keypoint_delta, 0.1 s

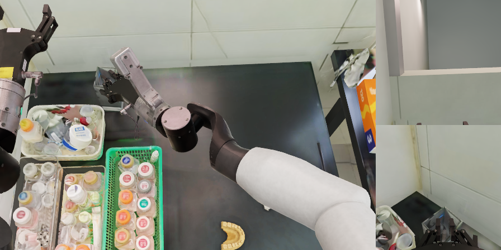R -184 753 497, -67 29 69, 72 0 70, 14. L -265 465 428, 0 -2 100, 100 0 0, 71. Camera 897, 0 90 44, 100 0 0

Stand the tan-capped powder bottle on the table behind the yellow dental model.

R500500500494500495504500505 L500500500500500500500500500
